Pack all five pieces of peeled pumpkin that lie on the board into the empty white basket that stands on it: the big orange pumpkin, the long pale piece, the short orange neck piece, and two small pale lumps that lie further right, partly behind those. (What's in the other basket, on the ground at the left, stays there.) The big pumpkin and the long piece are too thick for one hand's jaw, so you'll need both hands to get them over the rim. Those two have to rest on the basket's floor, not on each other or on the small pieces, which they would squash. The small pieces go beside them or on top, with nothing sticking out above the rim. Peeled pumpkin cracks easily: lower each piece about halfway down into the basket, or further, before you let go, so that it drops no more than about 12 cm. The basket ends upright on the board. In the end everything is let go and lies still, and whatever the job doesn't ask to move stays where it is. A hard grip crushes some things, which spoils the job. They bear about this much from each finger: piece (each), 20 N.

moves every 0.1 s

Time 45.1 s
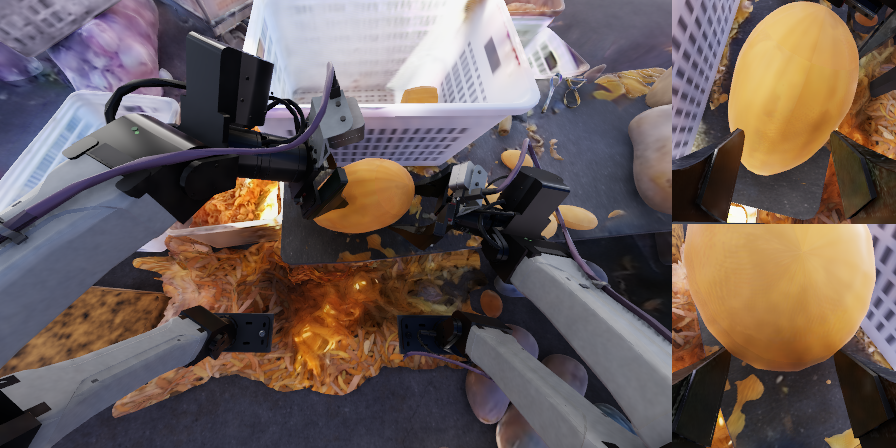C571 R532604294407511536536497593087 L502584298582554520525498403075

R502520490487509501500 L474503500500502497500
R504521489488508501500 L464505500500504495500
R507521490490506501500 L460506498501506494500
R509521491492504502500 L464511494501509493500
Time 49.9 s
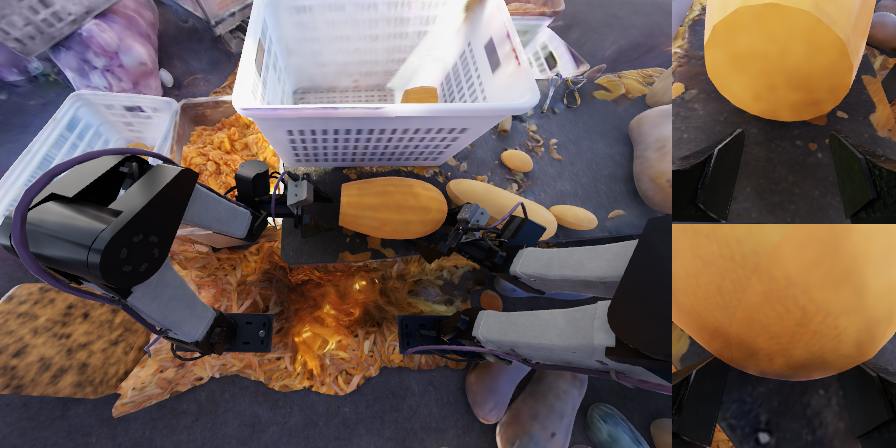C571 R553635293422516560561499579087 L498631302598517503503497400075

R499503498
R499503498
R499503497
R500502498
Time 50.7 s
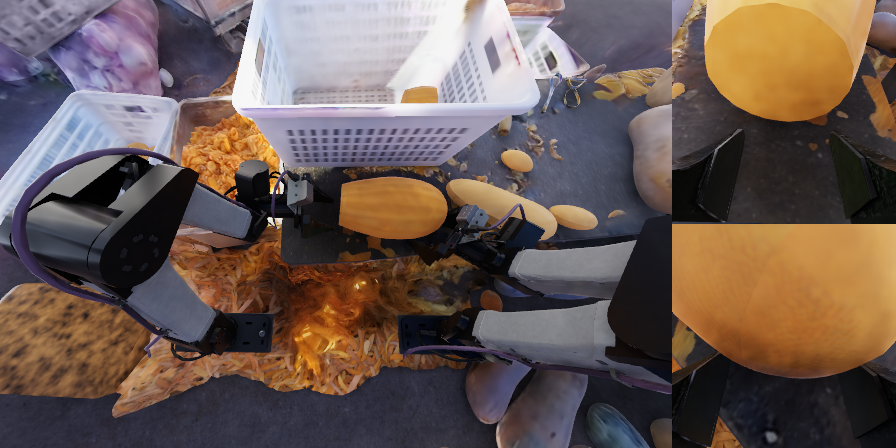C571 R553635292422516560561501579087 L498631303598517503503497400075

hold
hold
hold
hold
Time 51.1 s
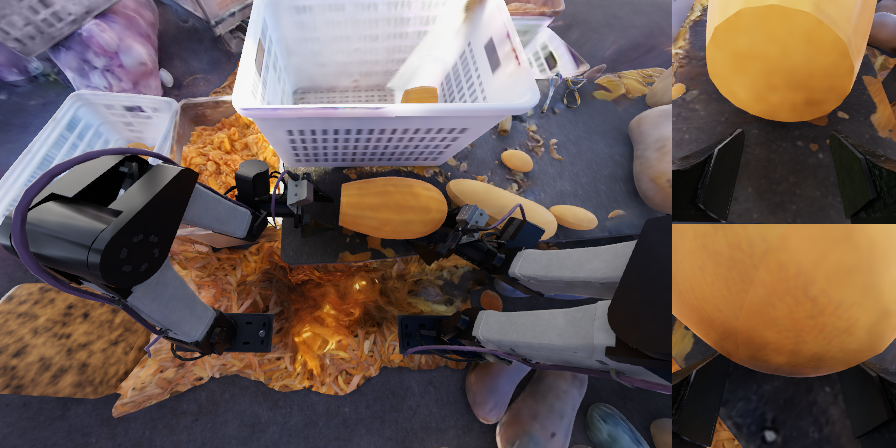C571 R553635293422517561562501579087 L498631303598517503503497400075

L506505501500501500500
R501499501500499500500 L512509503500502500500
L512508503
L512505503
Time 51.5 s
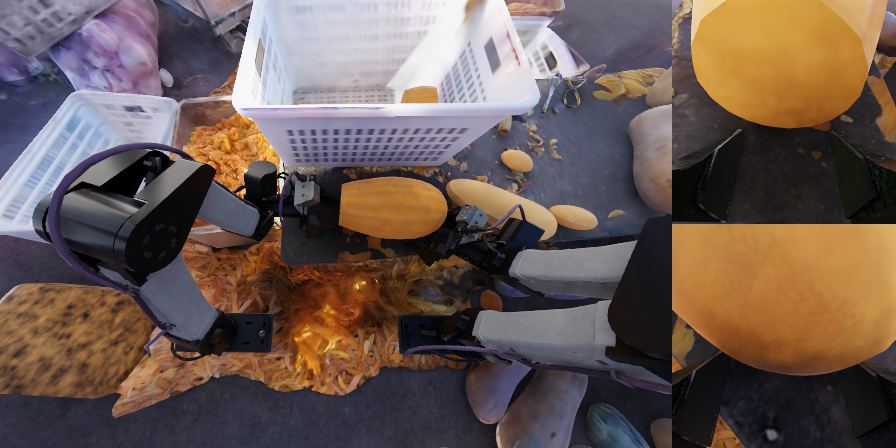C571 R553636292422517560562501579087 L502634303598518500501496400075

R502498503 L511501504501500499500
R502498503 L512501505
R501498502 L509501504
R499499501 L508500503
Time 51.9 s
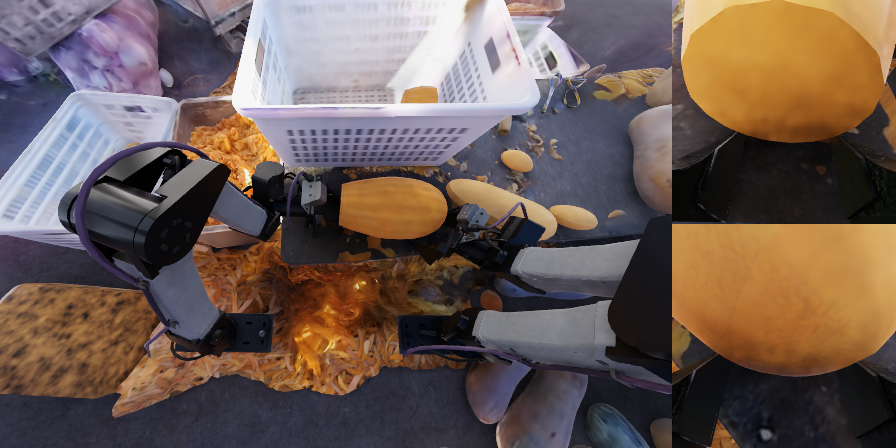C571 R553635293422517560561500579087 L505635303599517499500496400075

R498499501 L507499503
R498499502 L506499503
R496500504 L506498503
R495500506 L508498502
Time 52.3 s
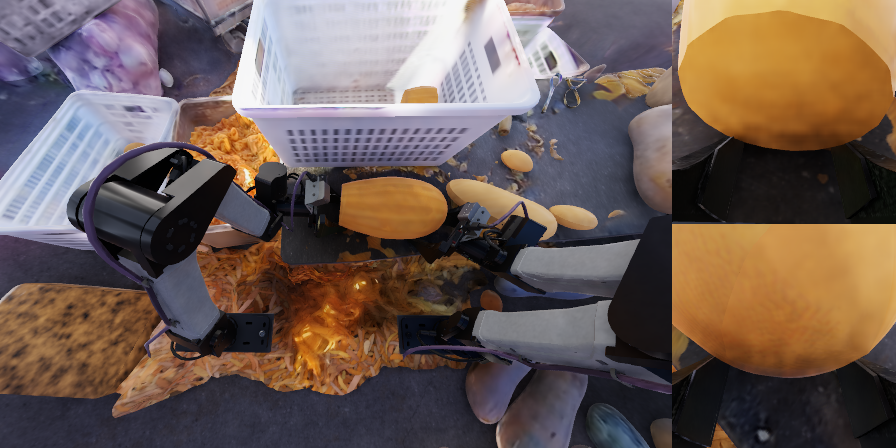C571 R554635294422517561562501579087 L507635303599517500500495400075

R494501504 L507497502
R494502500 L506497503
R496502499 L505496503
R496503498 L505496503503501500500
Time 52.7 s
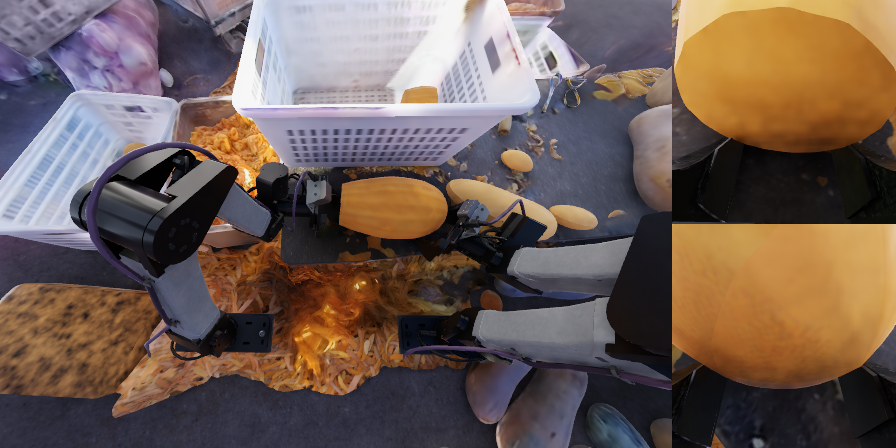C571 R553635295422517561562501579087 L507635303598518500501494400075

R496503498 L505496502503501500500
R496503498 L505496502503501500500
R496503498 L504496501503501499500
R497502498 L502497499
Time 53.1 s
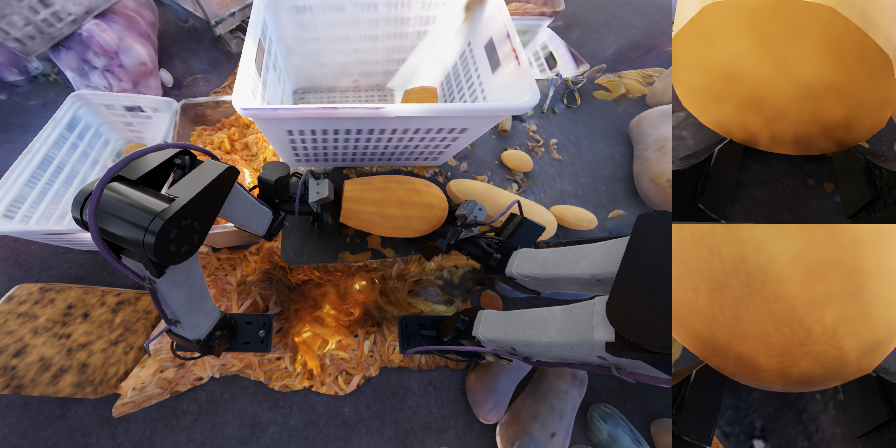C571 R553635295423518561562501578087 L508635305598518501502495400076

R497500498 L501497497
R497499497 L500497497
R497499497 L500498497
R497499497 L500498497
R497499498 L501498497
R497499498 L500498497
R497499498 L500498497
R497499498 L500498497
R497499498 L500498497
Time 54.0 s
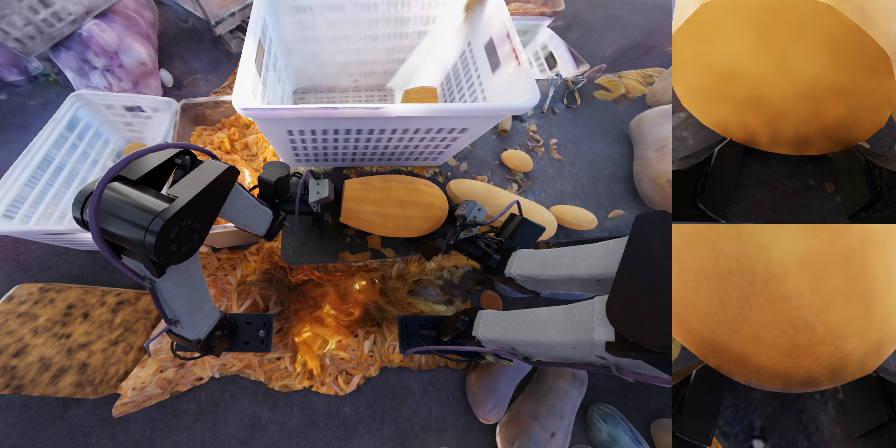C571 R553635295423518561562500578087 L508635305598518502502496400076

R497499498 L500498497
R499497500503498502500 L499499499
R500495502504497502500 L498499501
R500493502505497502500 L498497501503502499500
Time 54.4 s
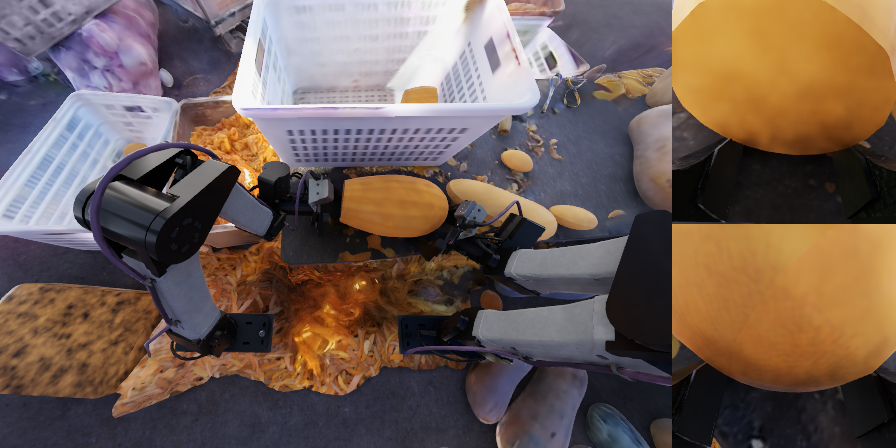C571 R553636295423518561562499578087 L508635305598518501502496400075

R499491502505496503500 L499494502503502498500
R499489501505496504500 L500492503504502498500
R499487501506496505500 L501490503504502497500
R498486501506496505500 L502488504505503497500
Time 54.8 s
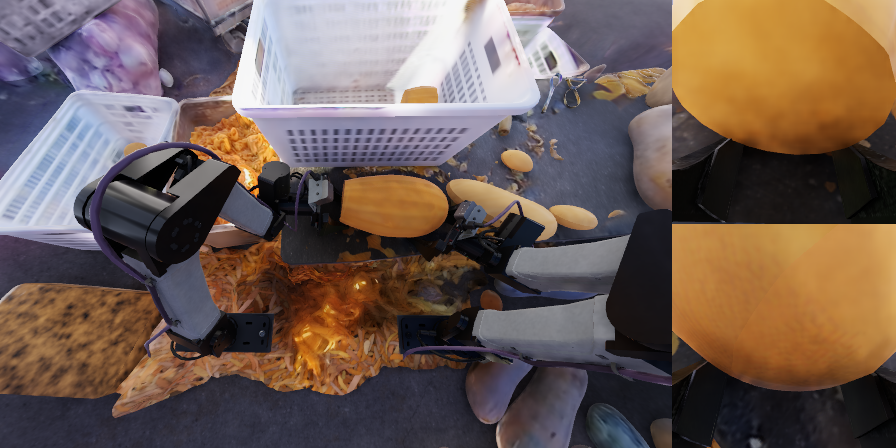C571 R553636295422518561561497579087 L508635305598518501502497400075

R498484502507496506500 L502487504506503497500
R498484502507496506500 L502485504507503496500
R498482502507495506500 L503483505507503496500
R499481502507495506500 L503482505508503496500
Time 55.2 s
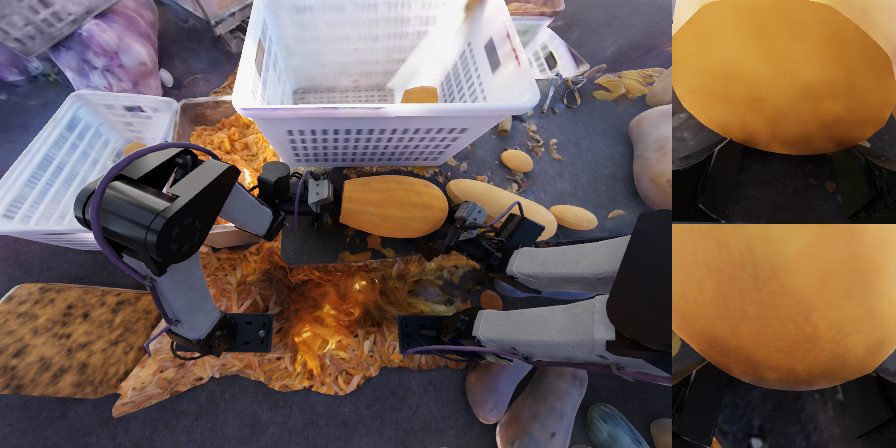C571 R553635295422517560561498579087 L508635305598518501502497400075

R499480503508495505500 L503481505508503496500
R499482503507497504500 L503482505507503496500
R500483503506498504500 L503482504506503497500
R500483503505498504500 L502482504505503497500
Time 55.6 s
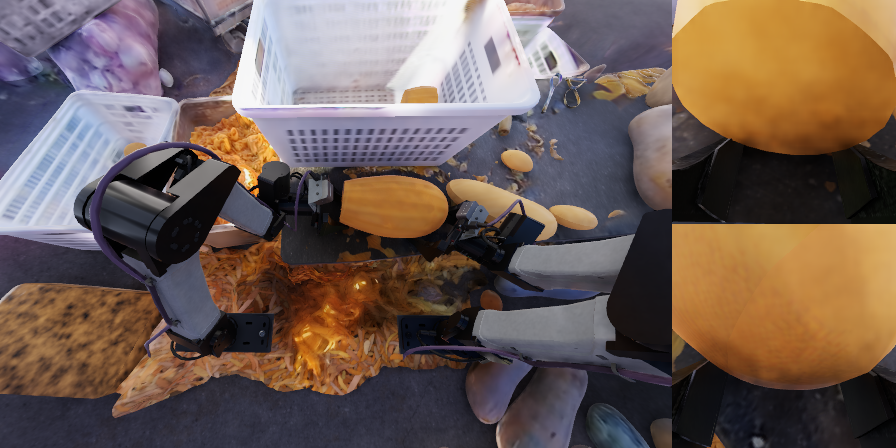C571 R553635295421516559560499580087 L508635305598518501502497400075

R500483502505498503500 L502482503505502497500
R501483503505499502500 L502482503504502497500
R502483503505499502500 L502481503504502498500
R502483503505499502500 L502480503503502498500
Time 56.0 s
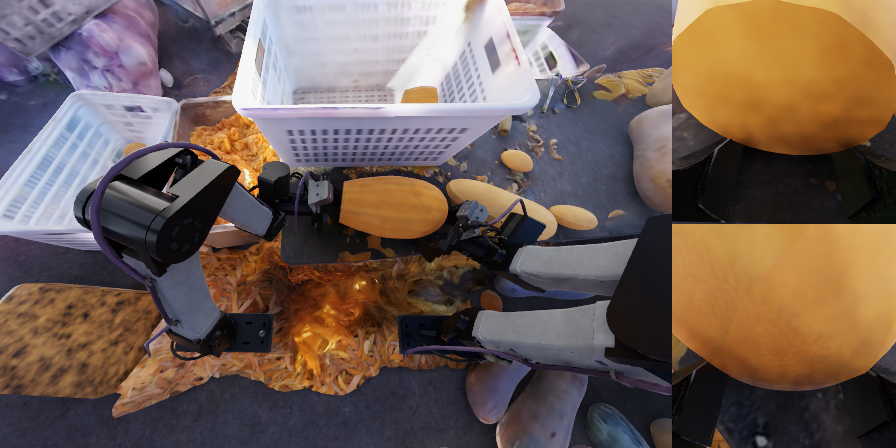C571 R553634294422517560561501580087 L508636305598518501501498400076

R502483504505499502500 L502480502502502498500
R503484504505500501500 L502478502
R503484505505500501500 L502477502
R503483505505500501500 L502476502500501498500
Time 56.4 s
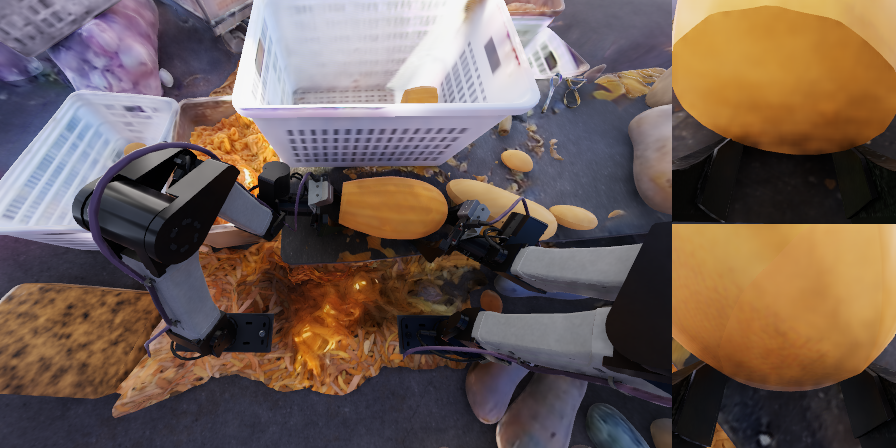C571 R553634294422518560561502579087 L508636305598518500501498400076

R503483505505500501500 L502475503
R503484505505499501500 L502475503
R503484505506499502500 L502476503502501497500
R502484505506498502500 L503476504503501497500
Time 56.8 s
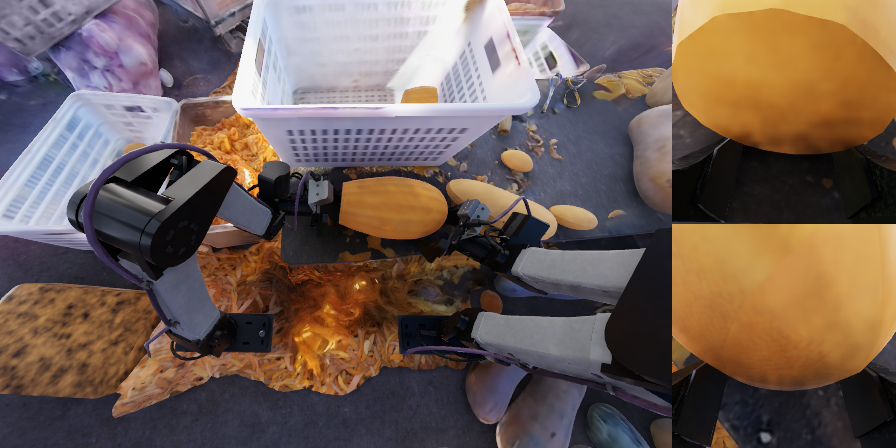C571 R553633294422519560562502579087 L508636304598519500501496400076

R502484505506498502500 L503476504503501497500
R502484505506499502500 L503476504503501497500
R502485506507499502500 L503477504503501497500
R502485506508498502500 L503478505504501497500
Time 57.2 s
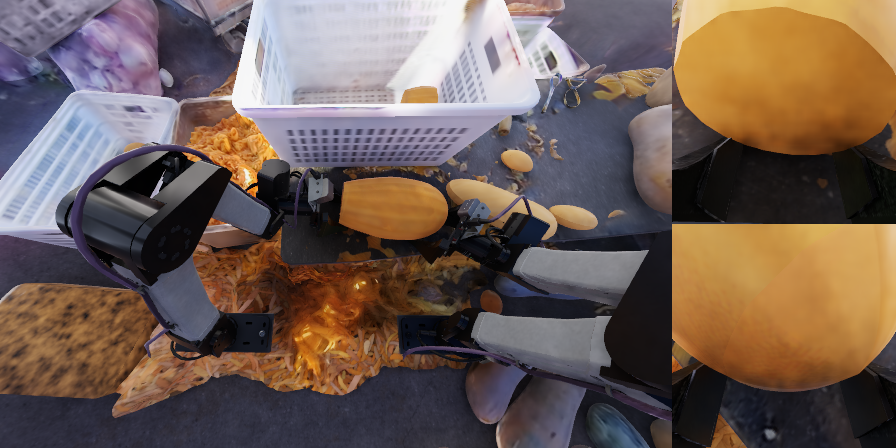C571 R553634293423521560562506578087 L507634304598520500501493400076

R502484507509498502500 L503481506506501496500
R501484507510497501500 L503484506506501497500
R501484508511497500500 L503488506506501497500
R501484508510497500500 L503489505506501497500
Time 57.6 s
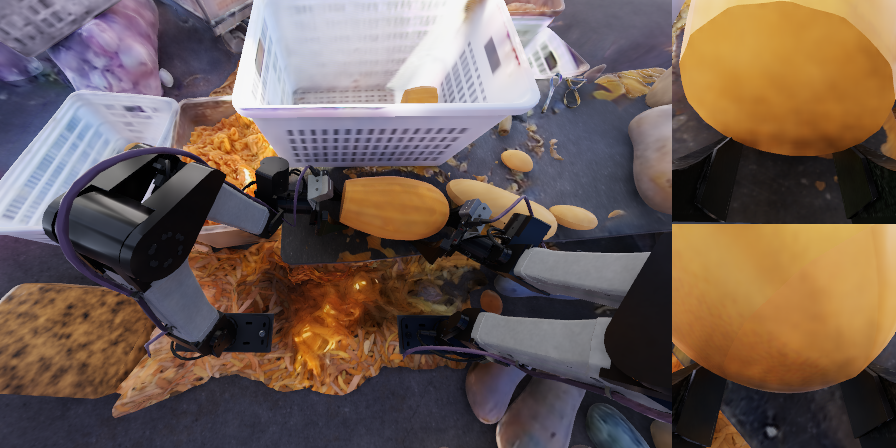C571 R554633293423521561563506578087 L508632304598519500501493400077

R500485508510497501500 L503491505506501497500
R500487507509497501500 L502493504505501498500
R499488505507497502500 L502495503504501498500
R497489503506497503500 L501497501
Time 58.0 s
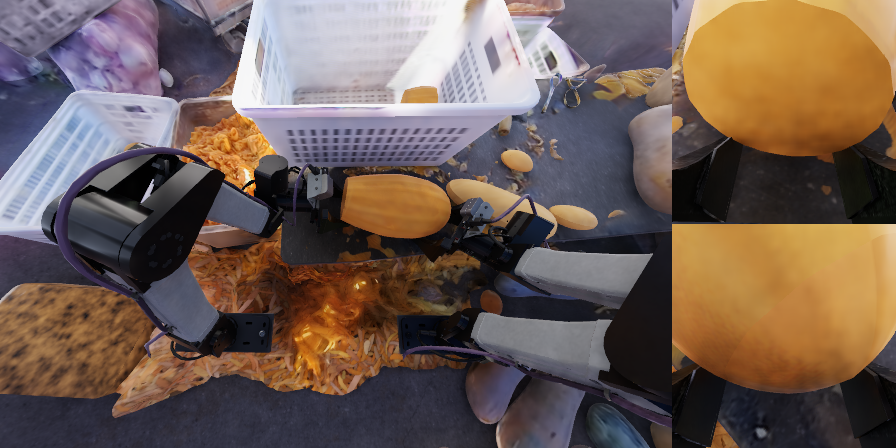C571 R555632294424520561563500578087 L508630305599517501501497400077

R496490502505497504500
R495491500503497505500
R494491499502497505500 L499502498
R494492498502497505500 L499503498
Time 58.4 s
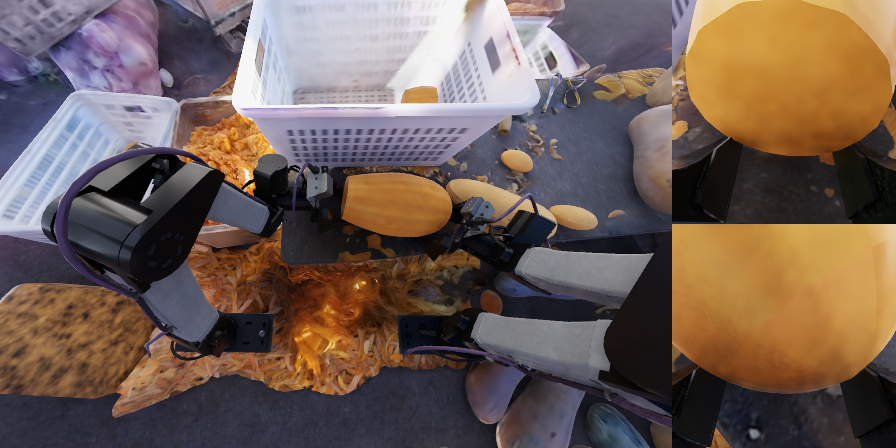C571 R555632295424520562563498578087 L508629306599516501501499400077

R494492498502497505500 L499503498
R491488497502496506500 L499500496498502501500
R487483497502495507500 L498497494498502501500
R482476497502494508500 L496492492497503501500
R478470496502493509500 L496489489496504501500
R474464493502492509500 L495485484495505501500
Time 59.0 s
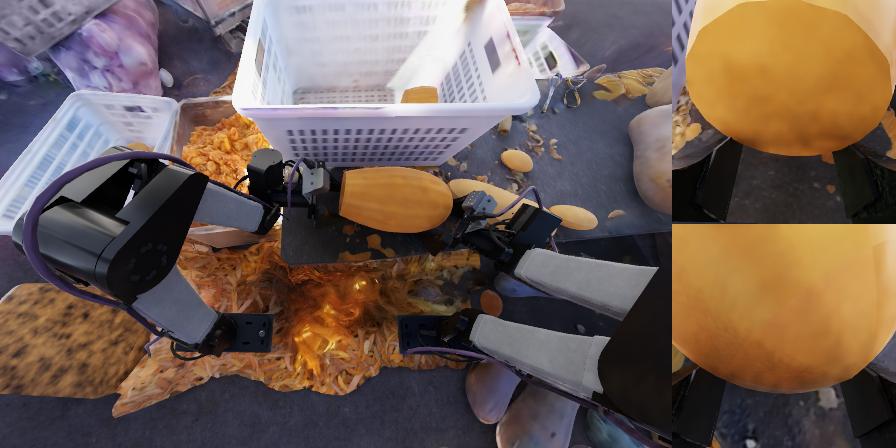C571 R554627297423519561562496579087 L507624307599515502502501400077

R471462489501491510500 L494484479493507502500
R470457489501492510500 L492479476491507503500
R469453489501492510500 L490474473490506504500
R470446491501492510500 L489467471489506504500
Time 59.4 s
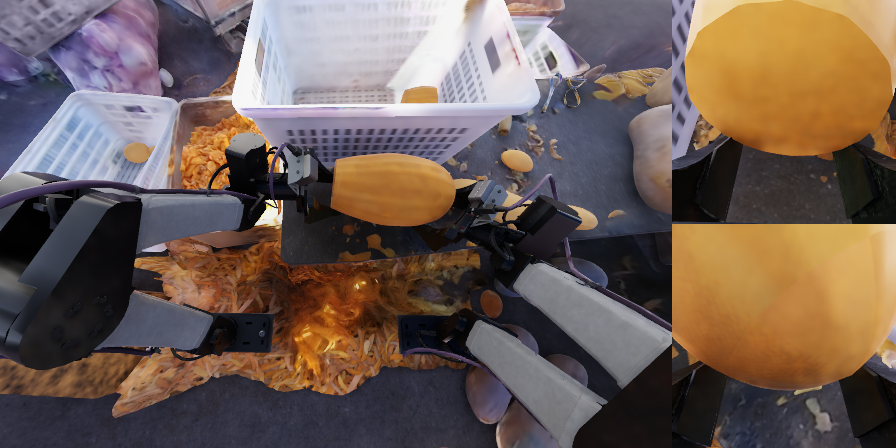C571 R549614297422513561560493580087 L502612307599515504503503400077

R472441493501492509500 L489462471489505505500
R473435496500492508500 L490458471487505505500
R475428499500492506500 L491453473487504505500
R476420505501493504500 L492450477487503504500
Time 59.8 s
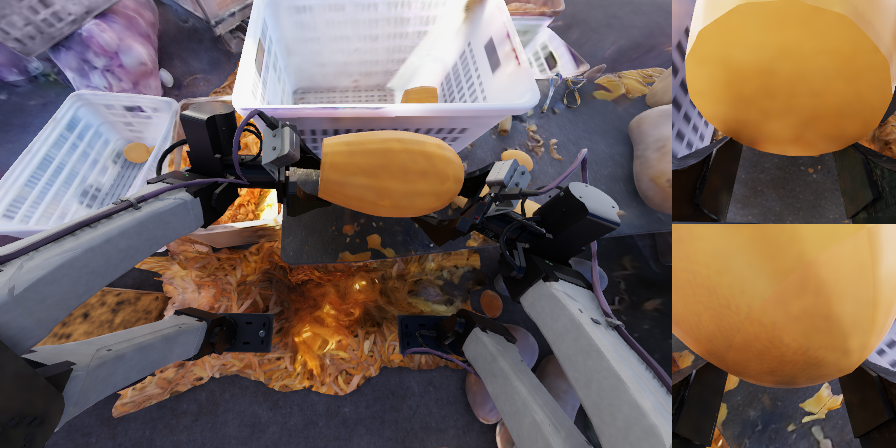C571 R543596297418508557557495582087 L496593305598518507507503400077

R478418507502493503500 L494449479487504504500
R479420512502495502500 L497452484486504503500
R480422516502496502500 L499456488485505503500
R480425525503496501500 L501460496485505502500
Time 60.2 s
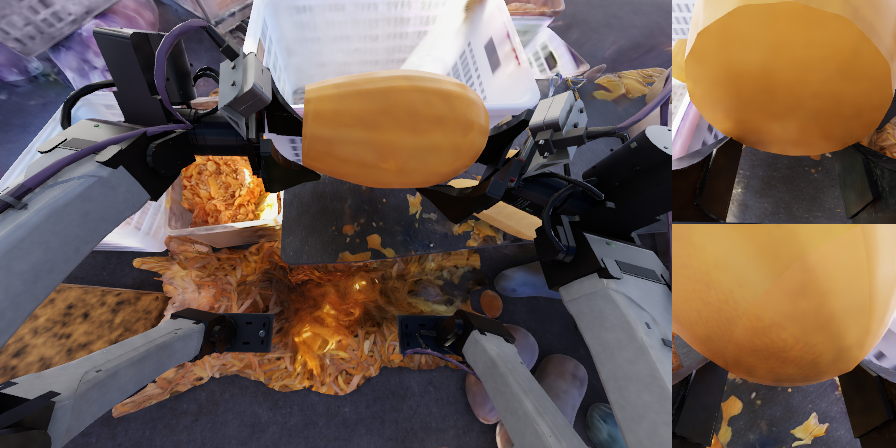C571 R539574301416505554553494584087 L492570307597519511510505401077

R481427533503496501500 L503464504485505502500
R482433544504497501500 L507473517485506501500
R483439551504499500500 L511482525484508500500
R483451551505499500500 L514496526483508499500
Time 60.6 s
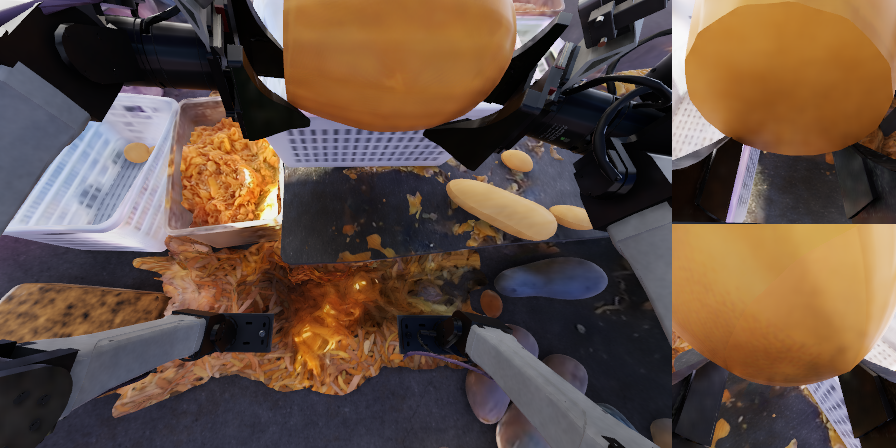C571 R537557314413504549549495587087 L489554318597520515515506401077

R483458549506500500500 L516505524484509499500
R482462545507500500500 L518509522485509498500
R483465532508500500500 L519512509486510498500
R482466533510500499500 L520515511488509497500
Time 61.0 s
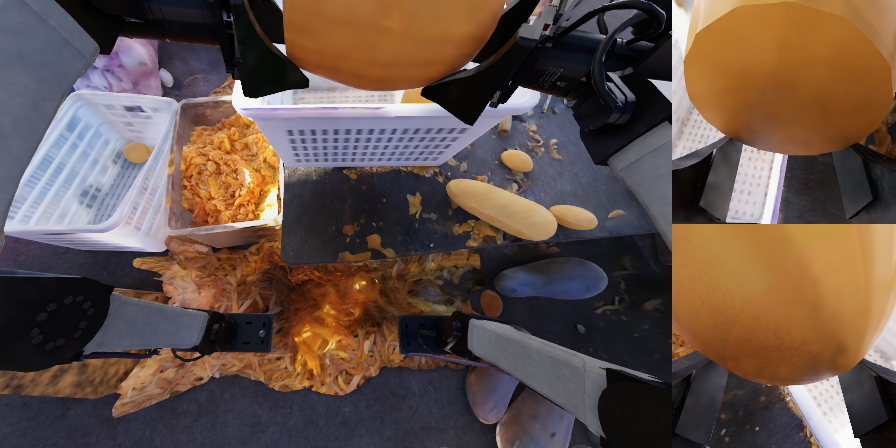C571 R536555327412506548548498588087 L488552330596521516516503401077

R480467536510499499500 L522517514488509497500
R479466546511498498500 L524516523490509497500
R479469537511499498500 L525517515490510497500
R479476535511499498500 L526524514490510497500
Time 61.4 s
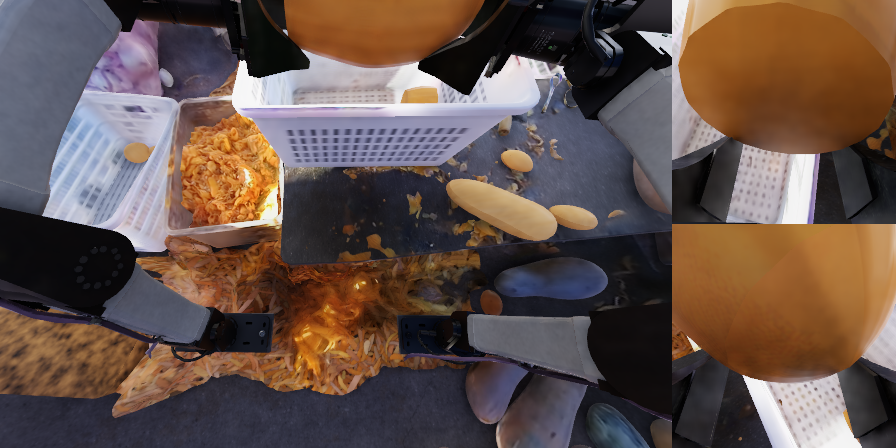C571 R536554337411506545545498589087 L488552340596520518518502402076

R478481536511499497500 L526527514491509497500
R478481544512499496500 L527526520493509497500
R477487547511499495500 L527529523495508497500
R478494547510500495500 L528531523495507497500
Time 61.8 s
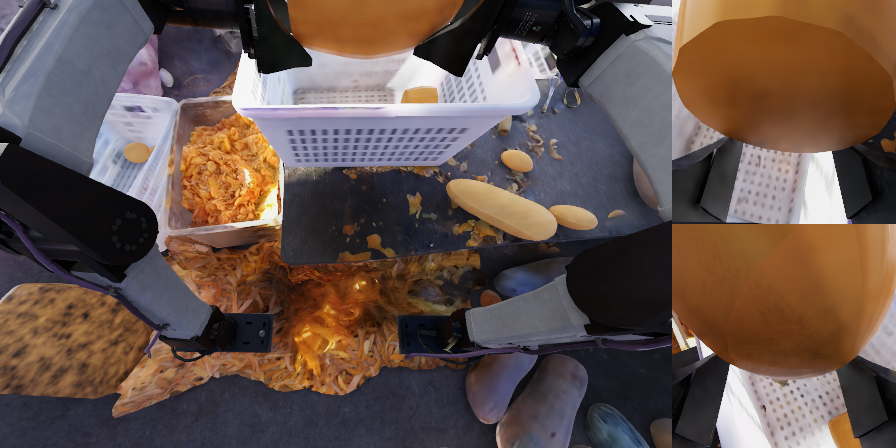C571 R536556349409507541541497591087 L488560351596521520520498402076

R478495539509500495500 L529527515496508497500
R478501536507501494500 L529523513498508498500
R478504533506501494500 L530518510500509498500
R478503529506502494500 L529510506503509498500
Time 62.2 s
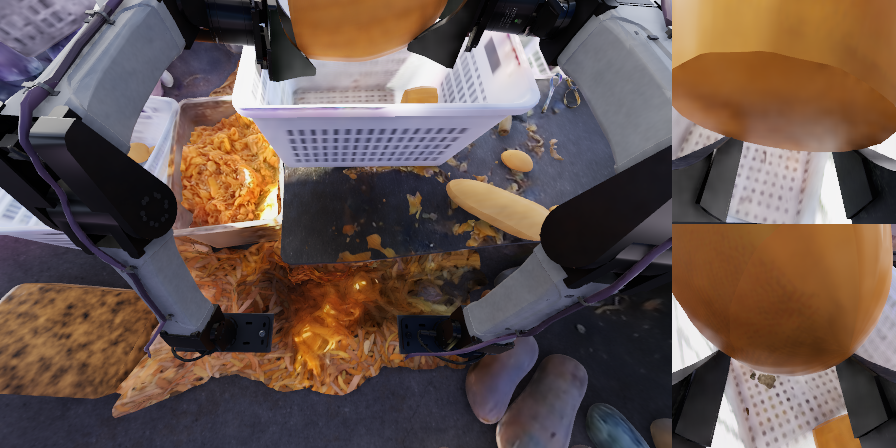C571 R536561359408509538538496592087 L488571359595522521523493403076

R478505525505502494500 L529509501503509499500
R478505521505502494500 L529507498503509499500
R479504519505502494500 L529504497504509499500
R479503517505502494500 L529503495504509499500
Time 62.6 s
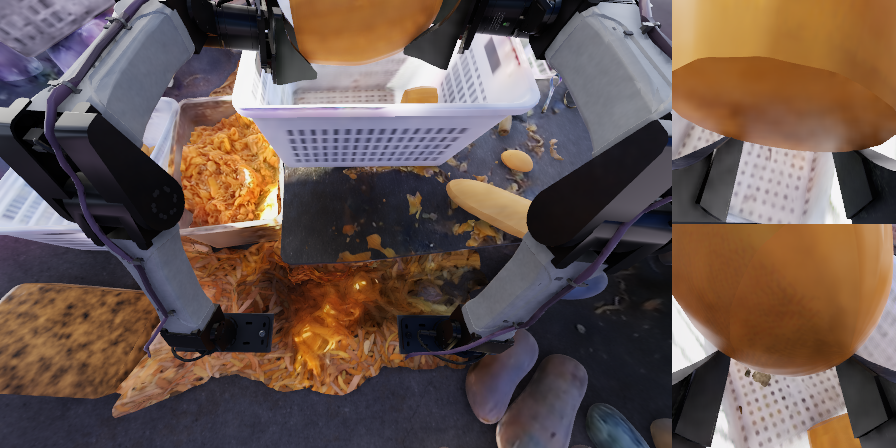C571 R536565362408511537537498593087 L487575362595524522524492403076

R479500515505503495500 L529500493504510499500
R479500514506503495500 L529499493505510499500
R479500513506503495500 L529499492505510499500
R479502514505502495500 L529501491504510499500
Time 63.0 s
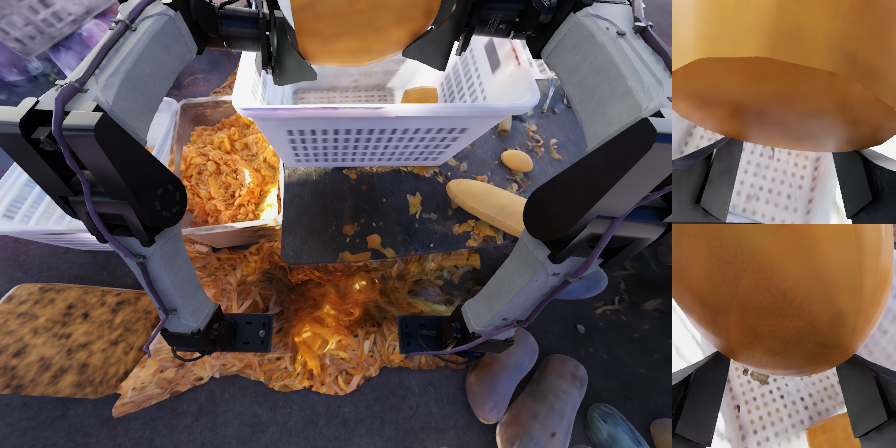C571 R536566363408512537537498593087 L487576363594525522525493403076

R479504515505502495500 L528502492503510500500
R479505515504502495500 L529504492503510500500
R480503513504502495500 L529502490502510499500
R479499510505502495500 L529500487502510499500
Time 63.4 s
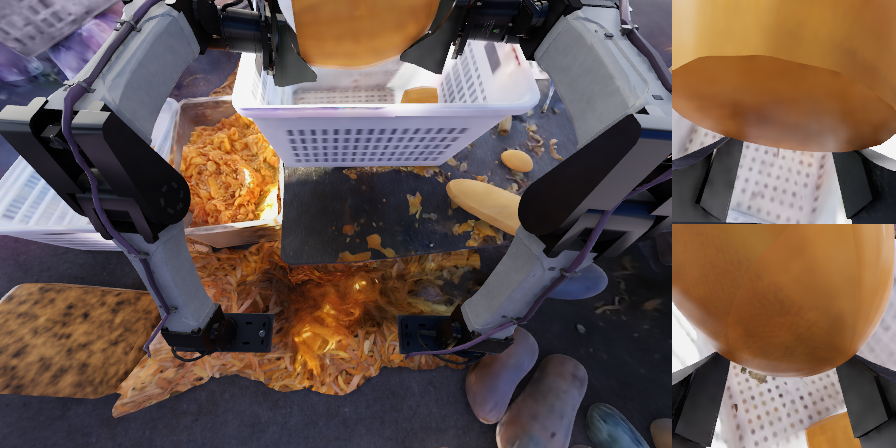C571 R536569365408513537537499593087 L487578365594526523526494403077

R479495509506502495500 L530497486502511498500
R479493509506502495500 L530497486502511498500
R480492509507502495500 L530497486502511498500
R480492509507502495500 L530497486502511498500
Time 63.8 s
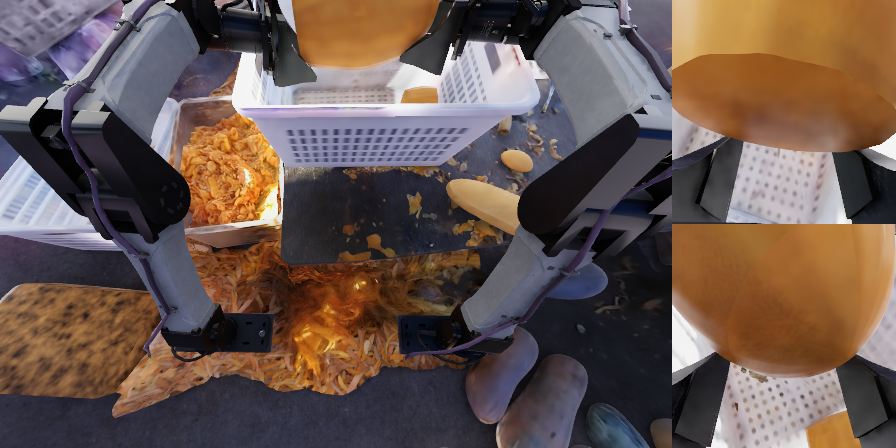C571 R536570365408513537537499593087 L487578365593527523526495403077

R479492509507502496500 L530497486502511498500
R480492509507502496500 L530497486501511497500
R474495508508503495500 L535498482501513498500
R469497507509505494500 L540499479500516498500
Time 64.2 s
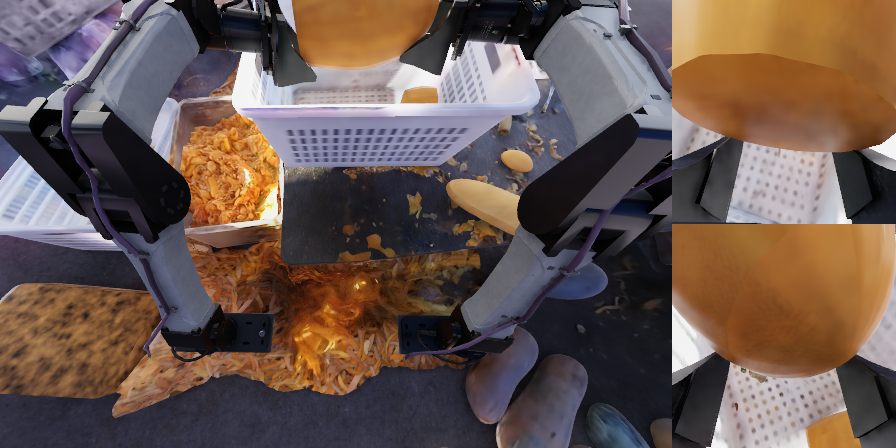C571 R535570365408513537537499593087 L487577365593527524526496403077

R467508507509504492500 L542504478501517500500
R464515505509503491500 L545510475501517501500
R463514504509498490500 L545516472501516503500
R463514504510494489500 L546520471501514505500
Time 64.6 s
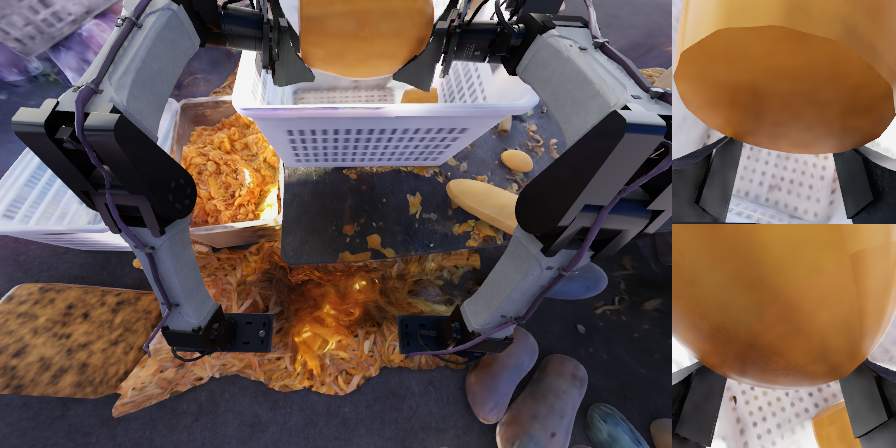C571 R535581366411520541542502591087 L486579367591532525525505403077

R463517504511491489500 L548524471500513507500
R461523504509489490500 L548528471499511508500
R458526502509488491500 L548529469500511509500
R454523500509486491500 L549527468500511509500
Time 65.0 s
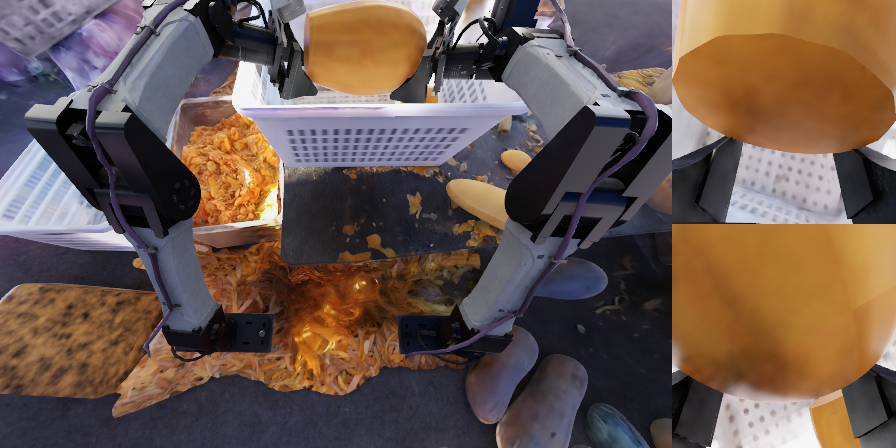C571 R537595367413530539541503591087 L487589368587542527526510404077

R452518499510485492500 L550518469503511509500
R450513499511485493500 L552509471506512508500
R452506499512484494500 L554506472506512507500
R453504498511484493500 L557504473507512506500
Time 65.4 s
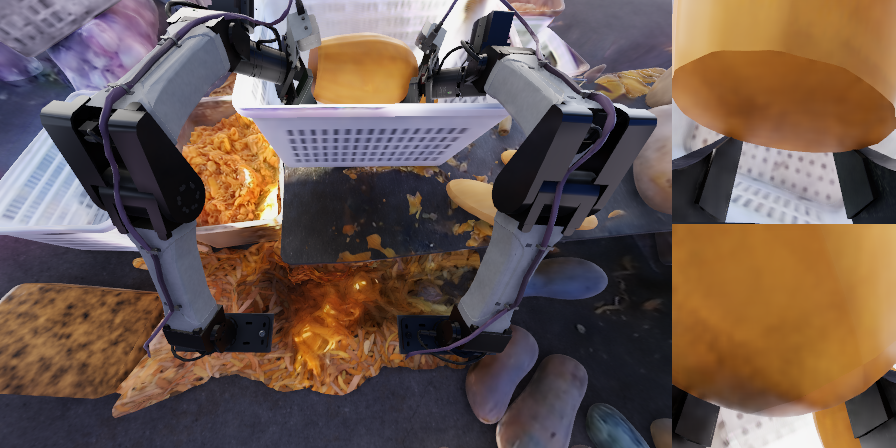C571 R538609369415539536540502592087 L487599368579553530527514405077

R456499497510484494500 L559503474506511504500
R459495495509485495500 L561502475505511503500
R460488494508487497500 L555495476504511501500
R461482494508488498500 L550488477504510500500
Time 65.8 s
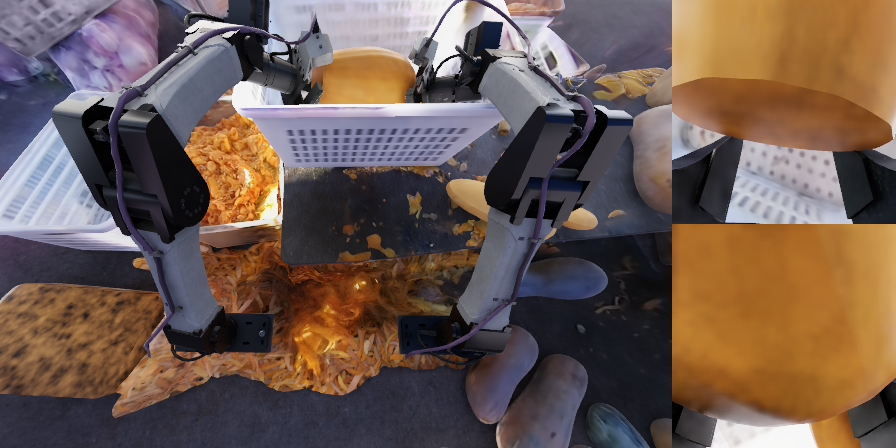C571 R541616369418546535538499592087 L488605367573560533528518406077

R466480495508490498500 L541485480504508500500
R472481496507492497500 L531485482504505502500
R480483498507495495500 L519484486504501505504
R489485500506498493500 L508483490504497507500
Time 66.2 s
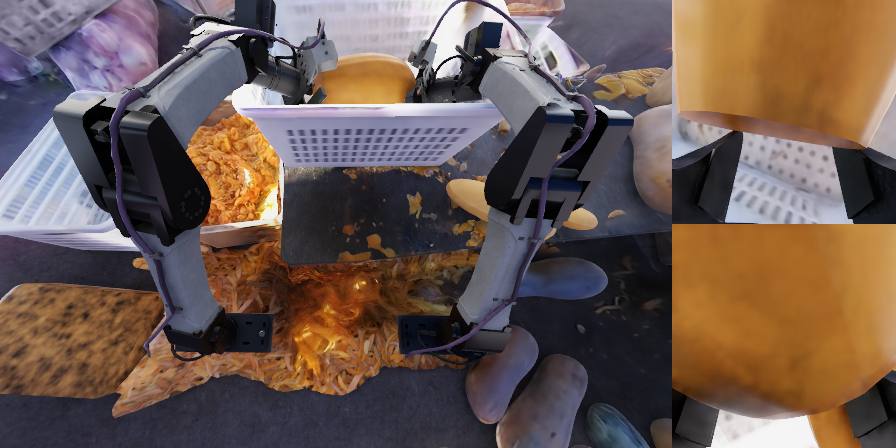C571 R542617369420548535539497592087 L488605366568564535530520407080

R499488501506501490500 L497485495505494509505
R500500500500500500500 L500500500500500500500
R500500500500500500500 L500500500500500500500
R498500499 L486529500491497503500
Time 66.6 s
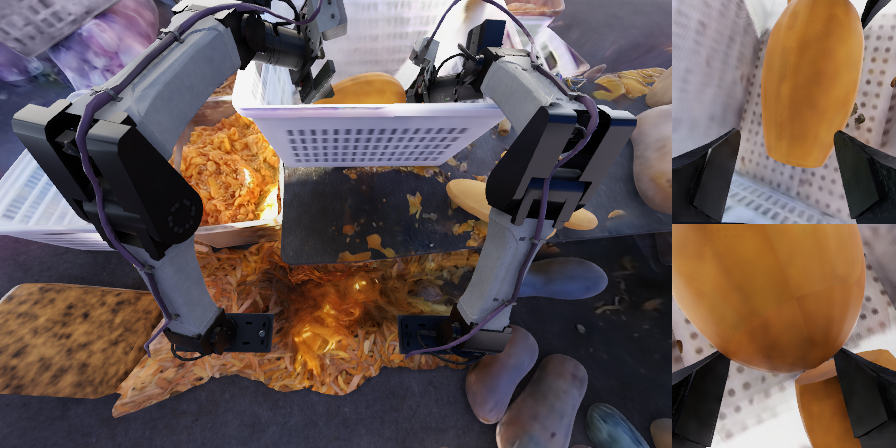C571 R543616370420547536539494592087 L497585368578547540524536410082

R498503499 L476554499484492509500
R497505498 L471562497481489512500
R496508496497500497500 L470564498481488513500
R497510495496501496500 L469565498481488513500
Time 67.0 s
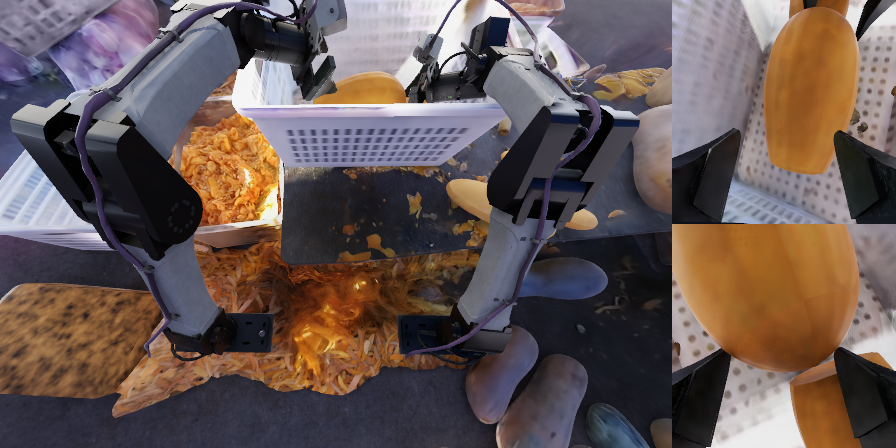C571 R543614371418545537538493592087 L498584368581544539523537410082

R497511495496501496500 L469565498480488513500
R497511495496501496500 L470565497480488513500
R497511495496501496500 L475564495480489513500
R498510496496501496500 L480559492482491512500
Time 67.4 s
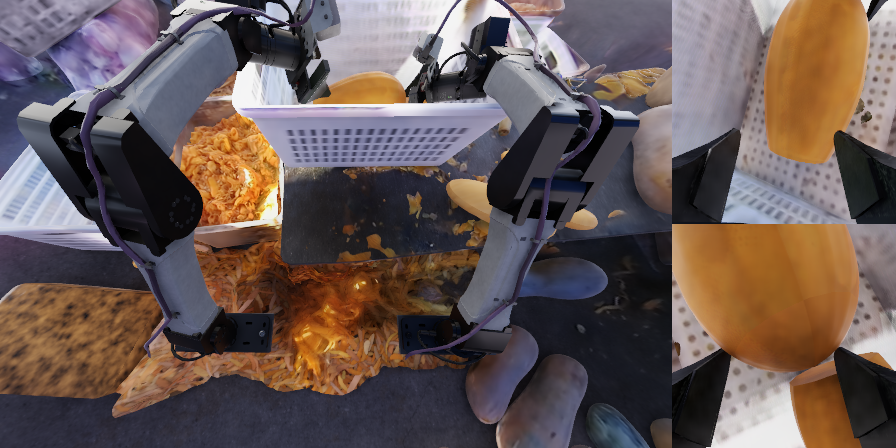C571 R543614371418545537538493592087 L493590370577549540526533409082

R498510496496501496500 L485547490485493510500
R498510496496501496500 L488529491489494508500
R498510496496501496500 L492512494494496505500
R498510496496501496500 L495504496497498503500
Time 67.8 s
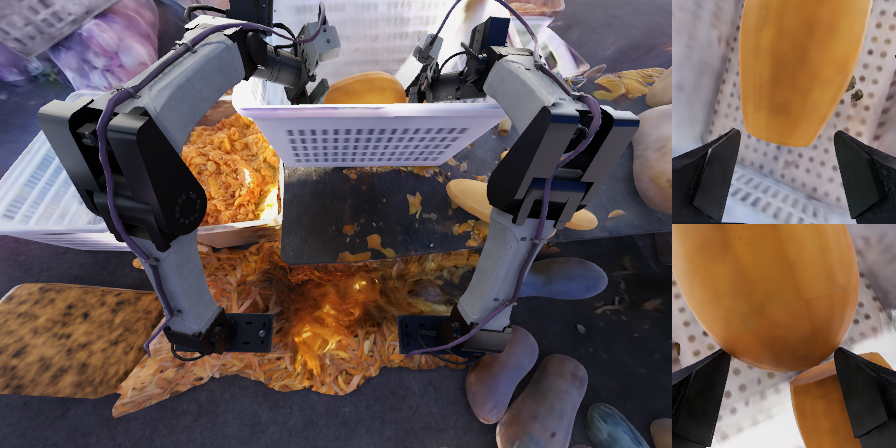C571 R543614371418545537538493592087 L490600368571559539529526408082

R498510496496501496500 L498500497
R498510496496501496500 L500498499
R498510496496501496500 L501496500
R498510496496501496500 L502495501
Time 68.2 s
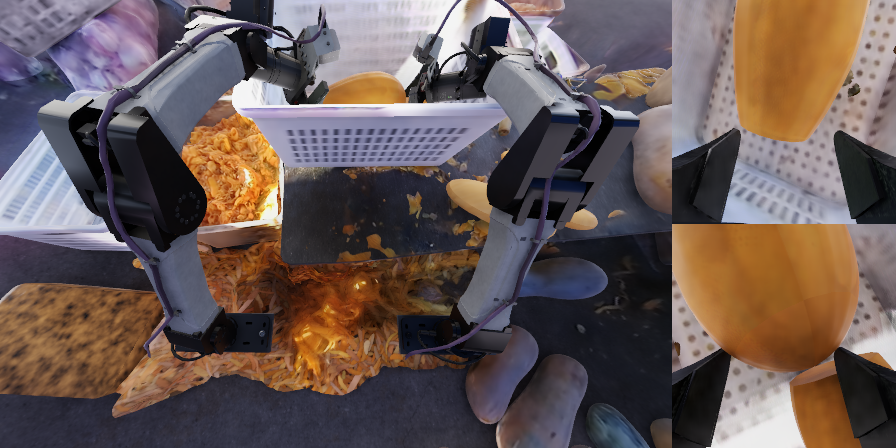C571 R543614371418545537538493592087 L489601367570561538529524407082

R498510496496501496500 L502495501
R498510496496501496500 L502495501
R502515497496502494500 L502495501
R506520499495504491500 L502495501
R512525501495506487500 L502495501
R519530503494508483500 L502495501
R523532504494510481500 L502495501
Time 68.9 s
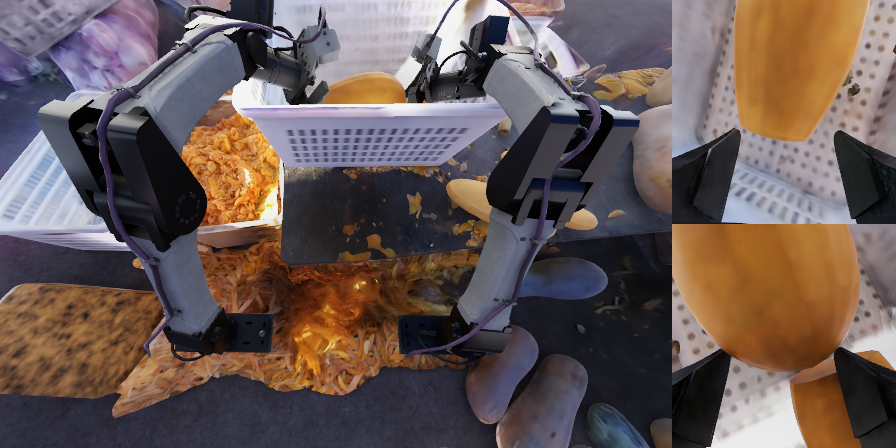C571 R543614371420547537538492592087 L489601367570561538529524407082

R527533505494512479500 L502495501
R529532506495513480500 L502495501
R528529505495514480500 L501496501
R528516503495516483500 L501496501
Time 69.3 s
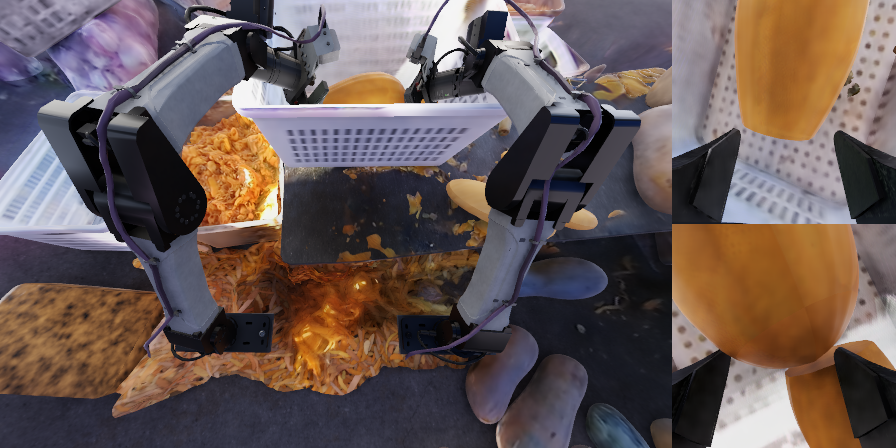C571 R544615372427555540541489590087 L489601367570561538529524407082

R527504501494518485500 L502496501
R528490498494521488500 L503496503501500499494
R529478496494522491500 L505497504501500499494
R530472496495522493500 L505499505
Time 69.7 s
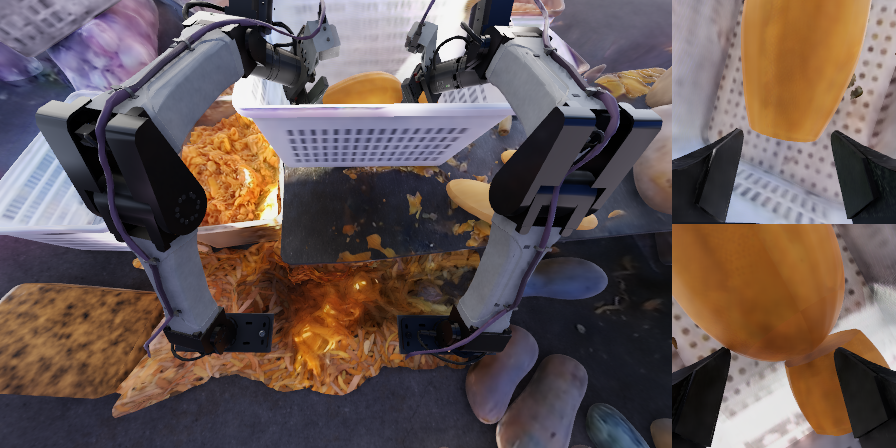C571 R544607371433558546549487586087 L490598368570559539529526408077

R533471495494523493500 L508505506500500499483
R539481494491525492500 L512511508499500500483
R544490493488527492500 L515515510498499500490
R548494488486528493500 L517519510497499500483
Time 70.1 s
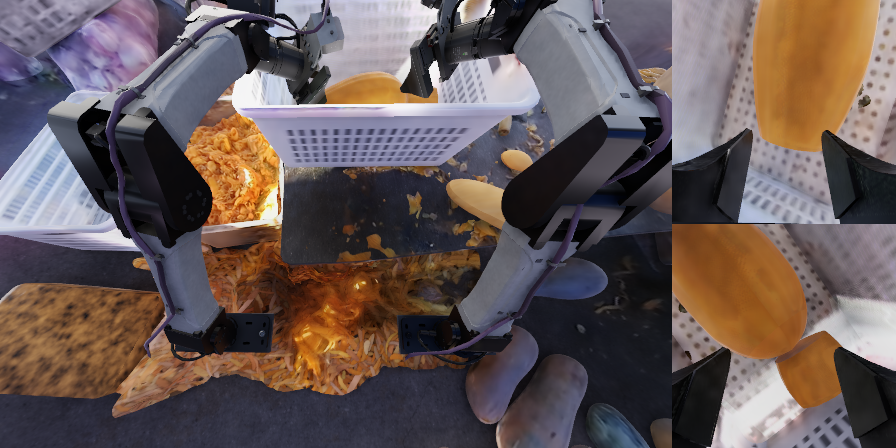C571 R545589371438554556558484580087 L493597371571558540529528408058

R550493485486529493500 L516520509496498500484
R553491484486529494500 L514518511497498500490
R556490483487530494500 L513517512497497500483
R560491482488531495500 L513518512497497501483
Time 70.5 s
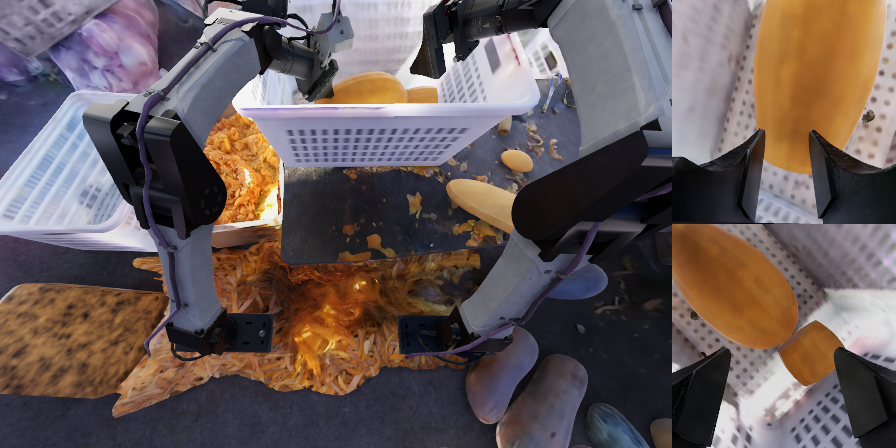C571 R547576367444554563568486572087 L497598374573556540528528408034

R564495480487532495500 L513520511497497501490
R566497479488533495500 L513521510496496502483
R564501480488532496500 L511523508496496502483
R561506482488530496500 L509522508496496502490
